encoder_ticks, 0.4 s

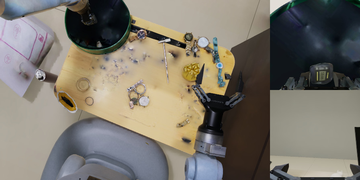R joints -88 69 24 121 15 4 5, 475 -188 350, 98 19 3, 19 -98 1, 103. L joints -37 -63 127 -68 -93 24 22, 535 285 76, 5 -7 -100, -80 -60 0, 40. Camera 293 9 1056, 4 1 -100, 37 -93 1
1051,2833,2325,3421,2221,2092,2107,103,1630,1326,3488,1280,987,2323,2303,40

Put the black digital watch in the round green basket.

1051,2833,2325,3421,2221,2092,2107,103,1655,1322,3491,1304,993,2305,2311,26
